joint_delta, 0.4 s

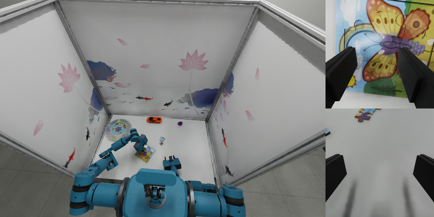R joints 115 -88 2 110 -24 -94 -109, 374 -73 59, 76 19 -63, 25 -97 1, 72. L joints -122 -83 144 -101 -44 102 47, 441 171 43, -8 -25 -96, -93 37 -2, 45. Camera -83 -29 1294, 65 4 -76, 8 -100 1

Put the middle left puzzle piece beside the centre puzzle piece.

L499510506498487500543499
